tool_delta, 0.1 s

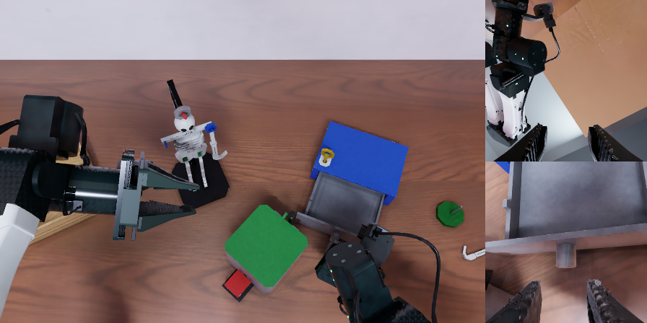R 177 737 175, 1 73 69, 87 34 -37, 32. L -74 463 176, 95 31 2, 16 -55 82, 23. Camera 803, -1 90 44, 100 1 0

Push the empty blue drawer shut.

R494506516497499499501 L500500500500500500499
